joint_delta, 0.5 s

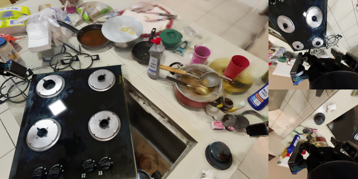R joints 1 -51 -10 -168 -6 133 -11, 341 -364 264, 27 3 -96, -14 99 -1, 88. L joints 2 -27 8 -147 2 140 7, 467 404 313, 33 2 -94, -1 100 2, 88. Camera 148 2 748, 55 2 -84, 4 -100 0

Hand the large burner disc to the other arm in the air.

R519623490479483590470500 L478691519638461504531500
